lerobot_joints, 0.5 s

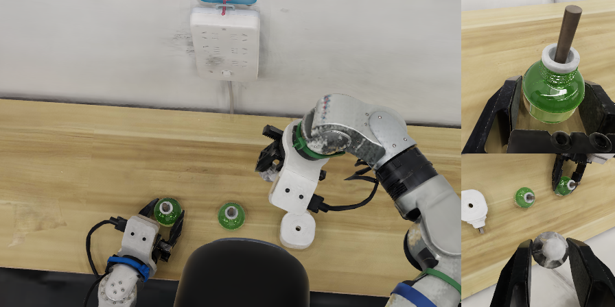R joints -85 -40 65 25 5 -44 74, 275 -12 224, -17 41 -90, 18 91 38, 26. L joints -3 11 -4 45 -6 -37 -15, 238 142 17, 88 -27 -39, -29 -96 0, 43. Camera 15 7 1175, 28 4 -96, 14 -99 0
{"right_j1.pos": -85.4, "right_j2.pos": -40.4, "right_j3.pos": 65.0, "right_j4.pos": 25.0, "right_j5.pos": 5.1, "right_j6.pos": -43.9, "right_j7.pos": 74.3, "right_grip.pos": 32, "left_j1.pos": -3.1, "left_j2.pos": 11.1, "left_j3.pos": -4.3, "left_j4.pos": 44.8, "left_j5.pos": -5.8, "left_j6.pos": -36.8, "left_j7.pos": -15.1, "left_grip.pos": 53}

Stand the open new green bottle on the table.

{"right_j1.pos": -88.0, "right_j2.pos": -42.0, "right_j3.pos": 66.8, "right_j4.pos": 24.7, "right_j5.pos": 0.7, "right_j6.pos": -51.8, "right_j7.pos": 70.8, "right_grip.pos": 19, "left_j1.pos": -2.9, "left_j2.pos": 10.9, "left_j3.pos": -4.7, "left_j4.pos": 46.2, "left_j5.pos": -5.2, "left_j6.pos": -37.4, "left_j7.pos": -15.6, "left_grip.pos": 39}
